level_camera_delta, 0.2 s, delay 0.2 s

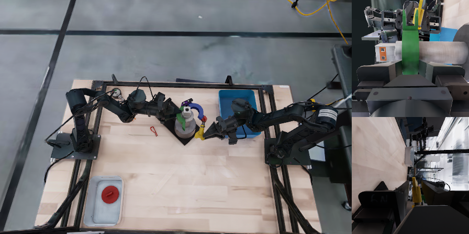R 133 880 316, -89 19 -41, -18 -98 -6, 26. L 17 861 417, 99 -1 -15, 0 100 -1, 24. Camera 1031, 1 91 42, 100 -1 0

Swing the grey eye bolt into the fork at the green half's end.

R499501499500500500497 L500500500500500500476
